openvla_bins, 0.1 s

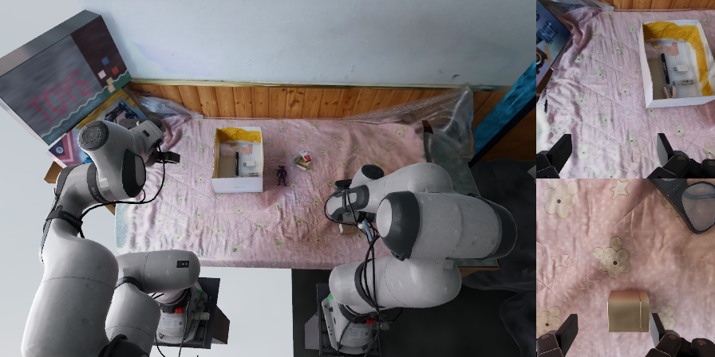R 321 171 1174, -1 55 84, 99 -10 8, 77. L -350 -58 942, 5 9 99, 100 2 -5, 89. Camera 1157, 1 -55 -84

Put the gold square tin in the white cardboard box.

130 129 128 128 128 126 222 128 128 128 128 128 128 255
